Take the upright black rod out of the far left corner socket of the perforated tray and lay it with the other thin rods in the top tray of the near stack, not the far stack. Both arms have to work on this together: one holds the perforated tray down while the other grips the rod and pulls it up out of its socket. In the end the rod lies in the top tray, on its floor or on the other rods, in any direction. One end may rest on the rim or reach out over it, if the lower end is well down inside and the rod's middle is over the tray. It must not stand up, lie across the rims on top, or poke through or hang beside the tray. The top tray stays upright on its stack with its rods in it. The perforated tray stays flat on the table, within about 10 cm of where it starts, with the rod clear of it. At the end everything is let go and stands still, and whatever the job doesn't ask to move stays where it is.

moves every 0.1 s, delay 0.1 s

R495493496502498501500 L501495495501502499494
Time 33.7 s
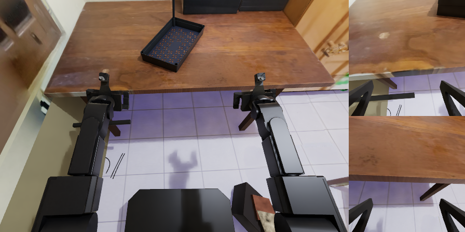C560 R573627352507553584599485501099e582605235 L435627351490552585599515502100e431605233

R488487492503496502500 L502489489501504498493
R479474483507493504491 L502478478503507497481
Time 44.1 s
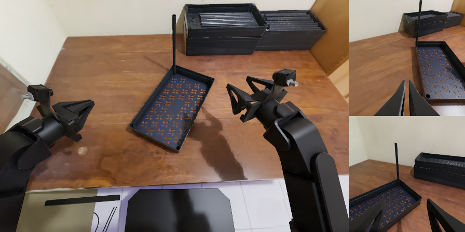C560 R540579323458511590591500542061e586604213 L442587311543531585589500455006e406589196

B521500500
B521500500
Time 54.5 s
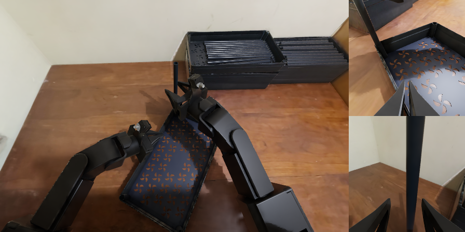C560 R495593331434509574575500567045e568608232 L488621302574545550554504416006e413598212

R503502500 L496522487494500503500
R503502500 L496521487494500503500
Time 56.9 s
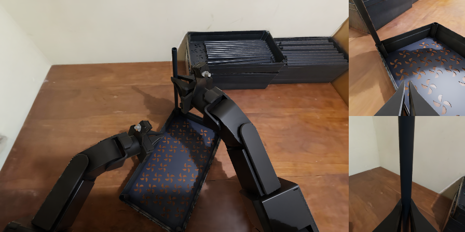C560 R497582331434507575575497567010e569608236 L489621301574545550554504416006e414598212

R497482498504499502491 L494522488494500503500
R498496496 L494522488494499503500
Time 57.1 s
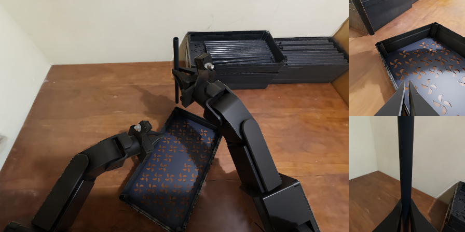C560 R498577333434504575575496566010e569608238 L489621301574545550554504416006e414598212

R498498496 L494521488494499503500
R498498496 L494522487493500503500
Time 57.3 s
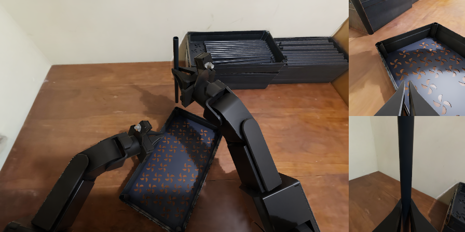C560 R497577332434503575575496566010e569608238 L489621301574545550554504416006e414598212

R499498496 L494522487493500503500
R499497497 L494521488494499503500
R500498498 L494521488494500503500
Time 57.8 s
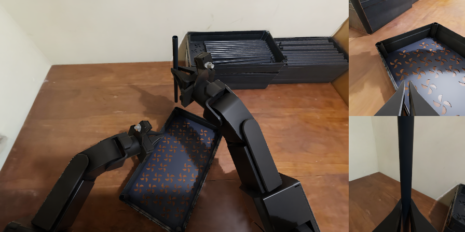C560 R497576332434502575575496566010e569608238 L489621301574545550554504416006e414598212

L494522488494500503500
R503500502499499496491 L495515490494500503500
R505499504498499493491 L496508494494499503500
R511492510499498489491 L497496497494500503500
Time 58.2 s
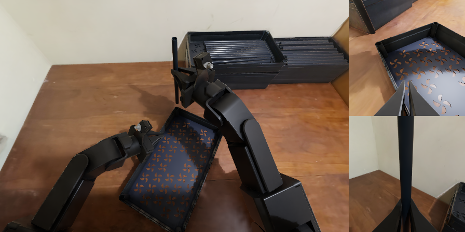C560 R497577332434507575574494567010e570607239 L489621301574546549554503416006e414598212

R513484515500497485491 L498484501496500502500
R516481518501498484491 L496470500
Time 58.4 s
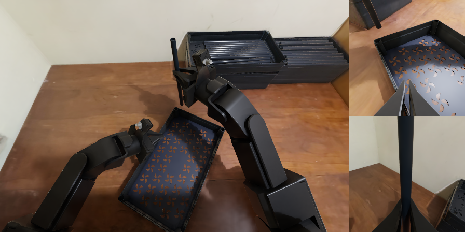C560 R499578333433516573572490569010e573606243 L488621301572551547554500416006e414598213

R515483516501498486491 L494458498
R512488512501498489491 L492461498504500499500
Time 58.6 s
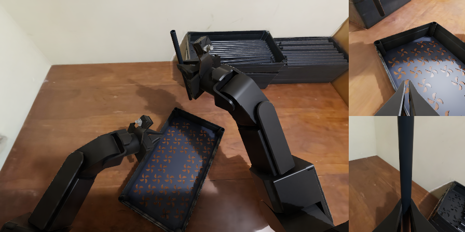C560 R502575336434524571569482570010e577604250 L488616300572552545554498416006e413598213

R512490513500499489491 L484470491504500499527
R512490513499498488491 L477475483502500499527
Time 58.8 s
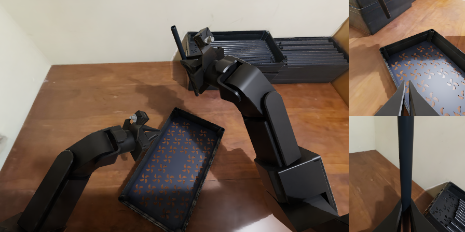C560 R504574338435530570566477571010e579601255 L487609300573551547554499416012e411596213

R510488513500498489491 L473482479500500501515
R513491516499499487491 L475486476499500501521
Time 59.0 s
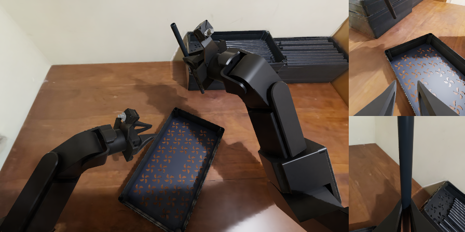C560 R506572339437535569563472573010e582599260 L482605297573550548555500416031e407594210

R512493514497498485491 L474483476500500500520
R511494516499499488491 L478486480501500501511
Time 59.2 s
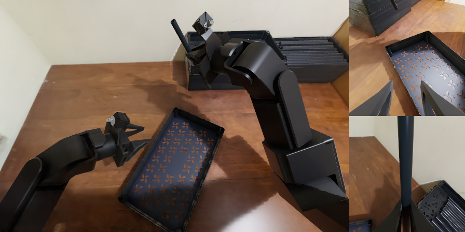C560 R508570340439543567558467574010e584595265 L477602293572550547555500416046e402590206

R513494517499498488491 L484490484501501501510
R515500516496498483491 L488489486500501499509
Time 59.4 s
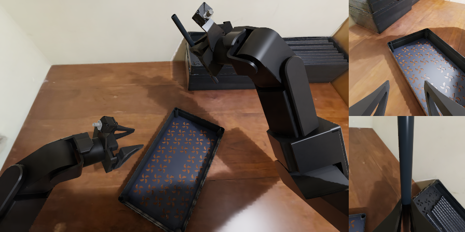C560 R510568342442548566554462575010e586591270 L473600290572551548555501417053e398586203

R520496523497499481491 L491494489499500500505
R518494523497498482491 L496497492
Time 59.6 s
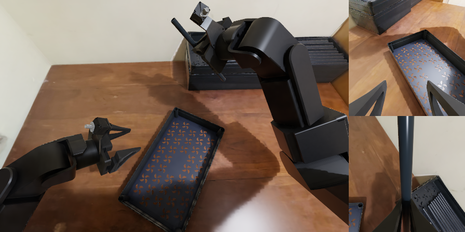C560 R513569345447557563547457577010e589587275 L471599289572550548555500416060e397584201

R522500526496498481491 L500497495
R527503529496498481491e525454529 L500498495
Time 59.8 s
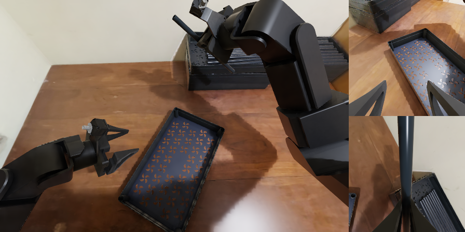C560 R515568348453564561539453579010e591580282 L471599288572551548555501416060e396583200

R533507533496500483491e528454523 L500498495
R536510533497501484491 L500498496
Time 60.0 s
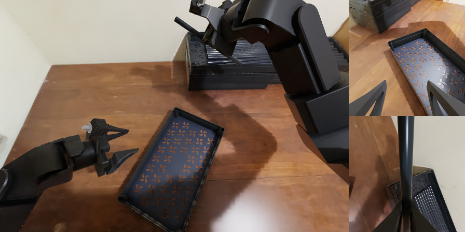C560 R520568352461571559530450581010e595573287 L471599288572551548555501416060e396583200

R530513529496501488491 L501498497
R527515527496500488491
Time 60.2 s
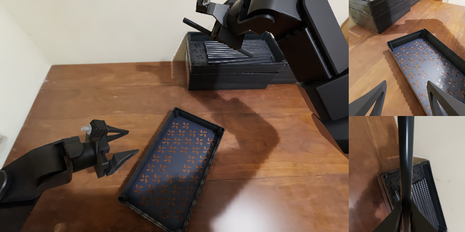C560 R526570358468575557524448582010e599566290 L471598287572550547555500416060e396583200

R531514530497501487491e511467513
R533513531497502487491e511466513
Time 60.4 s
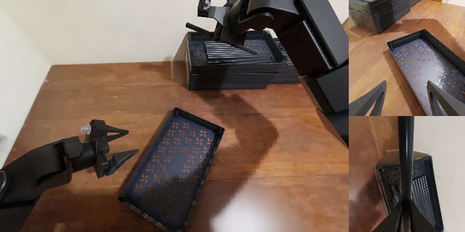C560 R529573362472579555518448584010e600562292 L471598287572550547555500416060e396583200

R537514531497502485491
R533515530497501487491
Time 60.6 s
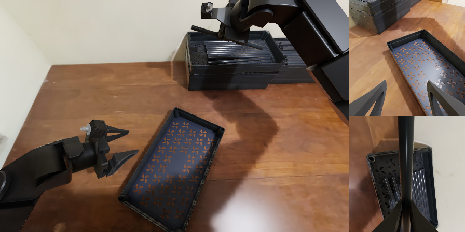C560 R535576367480582554512447584010e602555294 L471598287572550547555500416060e396583200

R531515528497501487491
R531515528497502487491
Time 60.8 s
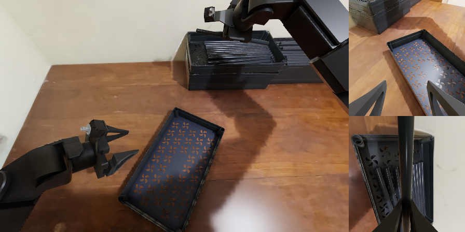C560 R540579372487584553505448585010e602552296 L471598287572550547555500416060e396583200

R528515528497501487491
R524515524497501488491
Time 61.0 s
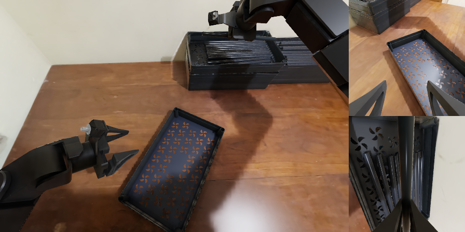C560 R547583377495585552500448585010e602548298 L471598287572550547555500416060e396583200

R513522517498501494491
R500528511
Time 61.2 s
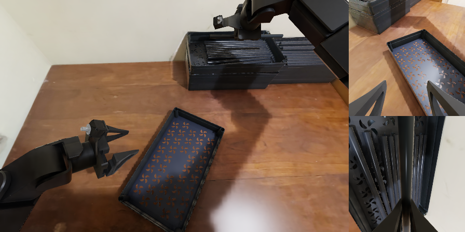C560 R553586381502586551497449586010e601545300 L471598287572550547555500416060e396583200

R498531505498500499491
R498530501
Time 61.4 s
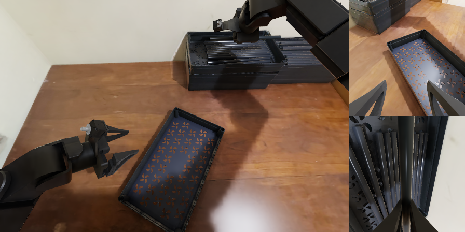C560 R554590383503586552496448586010e600545300 L471598287572550547555500416060e396583200

R496528499
R494522500
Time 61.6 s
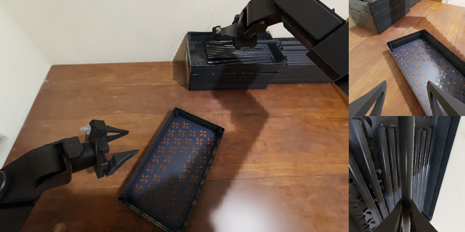C560 R555595383503586551495449586010e599546300 L471598287572550547555500416060e396583200

R493517500
R493511500
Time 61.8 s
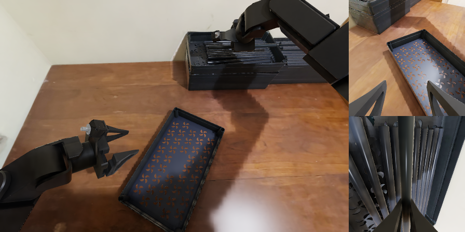C560 R555598383503586551495449586010e599547300 L471598287572550547555500416060e396583200

R494511500
R494512501
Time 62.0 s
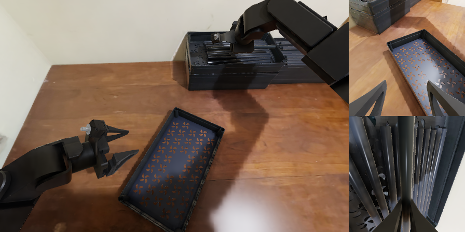C560 R554599383503586551495449586010e599548300 L471598287572550547555500416060e396583200

R494514500
R494514499
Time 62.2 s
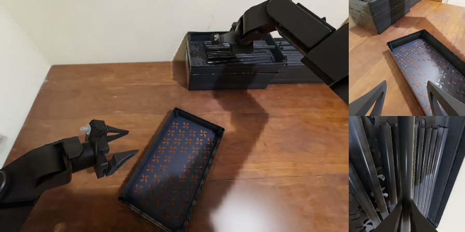C560 R555600383503586551496449586010e598548300 L471598287572550547555500416060e396583200

R494514499
R494511500
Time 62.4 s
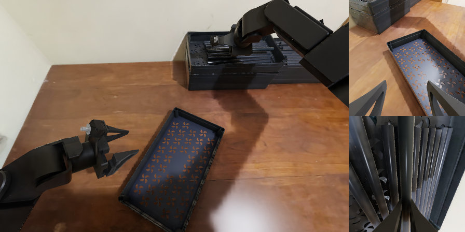C560 R555602383503586551496449586010e598549300 L471598287572550547555500416060e396583200

R494509500
R494505501
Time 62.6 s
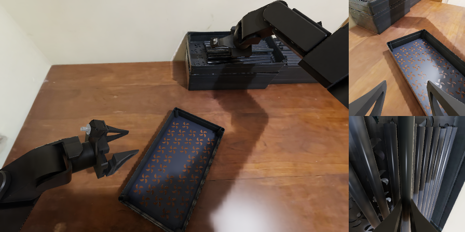C560 R555603383504586551496450586010e598549300 L471598287572550547555500416060e396583200

R494505500
R494505500
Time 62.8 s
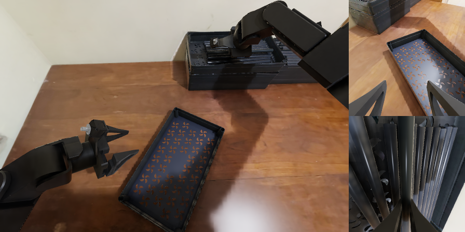C560 R555603383504586551496450586010e598549300 L471598287572550547555500416060e396583200

R494505500
R495504500
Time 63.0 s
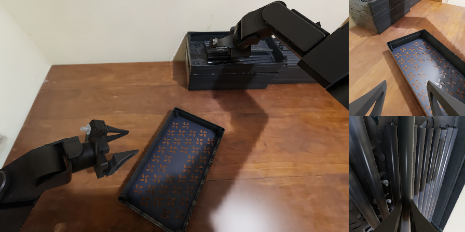C560 R554604383503586550496450586010e597549300 L471598287572550547555500416060e396583200

R498503500
hold
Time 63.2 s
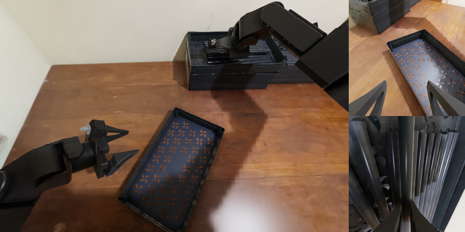C560 R553604383503587550495450587010e597550300 L471598287572550547555500416060e396583200

hold
hold
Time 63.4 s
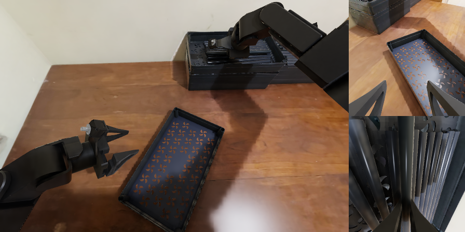C560 R553604383503587550496450587010e597550300 L471598287572550547555500416060e396583200

hold
R499500500500500500517
R500500500500500500517
R500500500500500500514
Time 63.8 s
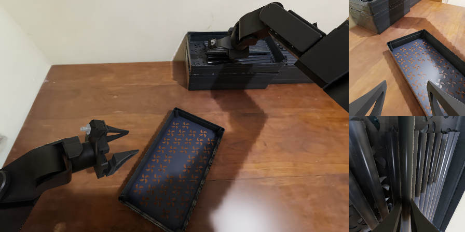C560 R553604384503586550496450586017e597550300 L471598287572550547555500416060e396583200

R500502498
R500503498
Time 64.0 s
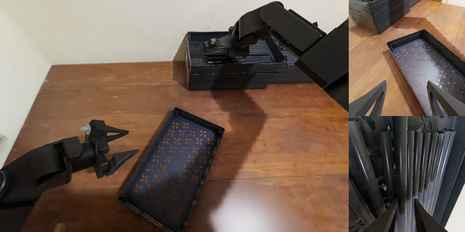C560 R553604384503586551497449586024e597549300 L471598287572550547555500416060e396583200

R500502498
R500502498
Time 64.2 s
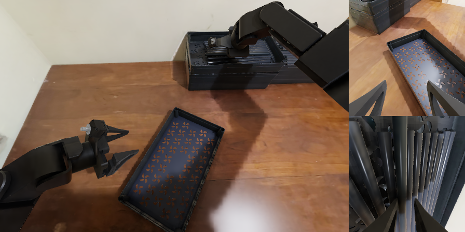C560 R553604384503586551496449586024e597549300 L471598287572550547555500416060e396583200

R499493496
R499484493
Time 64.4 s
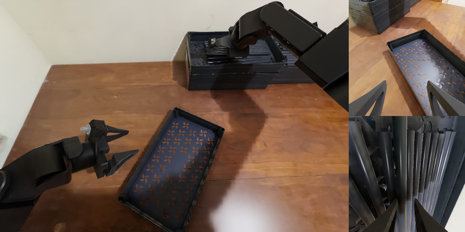C560 R553604384504586550496450586024e597549300 L471598287572550547555500416060e396583200

R499466486502499502500
R500449482506499502500
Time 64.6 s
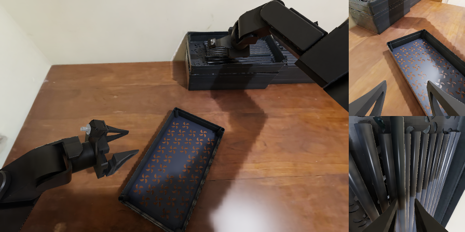C560 R552602381505588548495452588024e597550300 L471598287572550547555500416060e396583200

R505444475514499502536
R509449468518500502536
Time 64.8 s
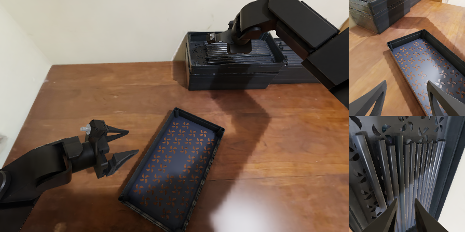C560 R550593377504585552496448585031e601550297 L471598287572550547555500416060e396583200

R504466466514498501522
R499473474511497501500
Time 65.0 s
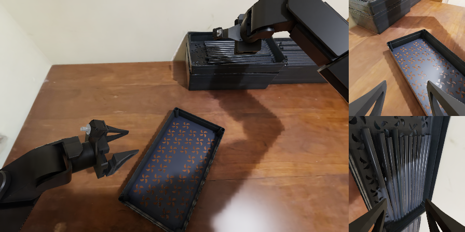C560 R552586371504580560496440580057e607552292 L471598287572550547555500416060e396583200

R500478489508499501500
R505486496504500501500
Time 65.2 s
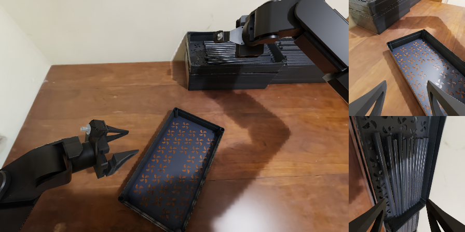C560 R551582367502576564495436576059e610554290 L471598287572550547555500416060e396583200

R507493499
R508493500
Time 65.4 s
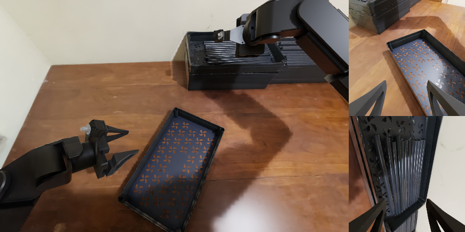C560 R550581366501576565495435576059e610554289 L471598287572550547555500416060e396583200

R508493500
R508493500
R506495500
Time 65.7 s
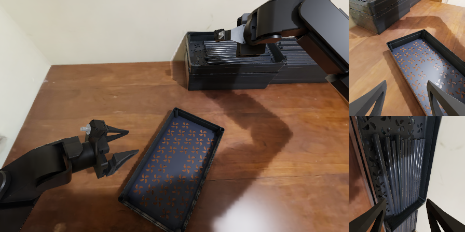C560 R551581366502575566495434575059e611554289 L471598287572550547555500416060e396583200

R502497500
R500498500
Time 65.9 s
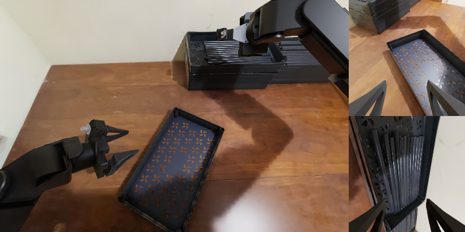C560 R552580366502575566496434575059e612553288 L471598287572550547555500416060e396583200

R500498500
hold
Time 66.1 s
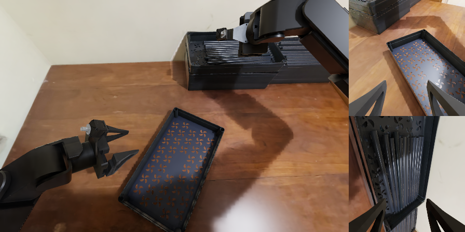C560 R552580366502575566496434575059e612553288 L471598287572550547555500416060e396583200

hold
hold
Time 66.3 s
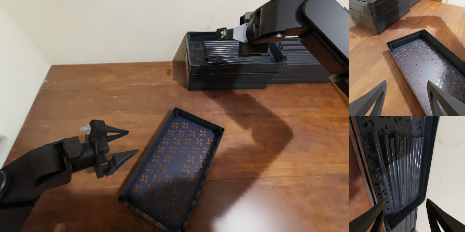C560 R552580366502575566496434575059e612553288 L471598287572550547555500416060e396583200

hold
hold
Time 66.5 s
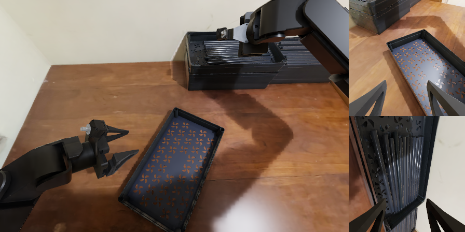C560 R552580366502575566496434575059e612553288 L471598287572550547555500416060e396583200

hold
hold
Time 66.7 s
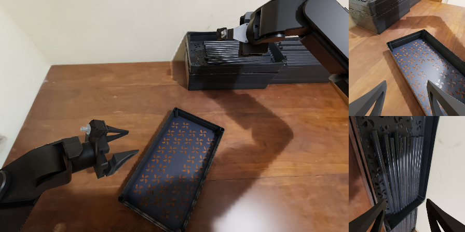C560 R552580366502575566496434575059e612553288 L471598287572550547555500416060e396583200

hold
hold
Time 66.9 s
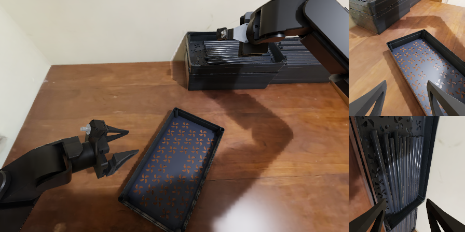C560 R552580366502575566496434575059e612553288 L471598287572550547555500416060e396583200

hold
hold
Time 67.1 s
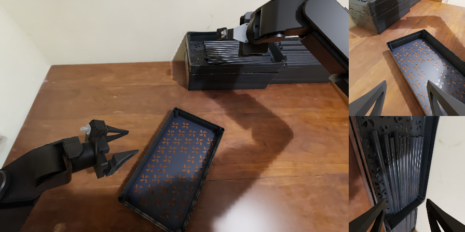C560 R552580366502575566496434575059e612553288 L471598287572550547555500416060e396583200

hold
hold
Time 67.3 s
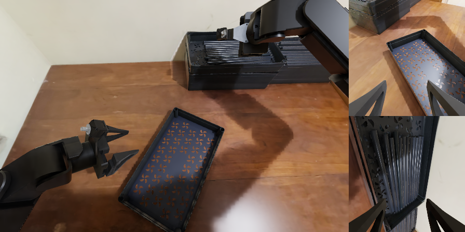C560 R552580366502575566496434575059e612553288 L471598287572550547555500416060e396583200

done
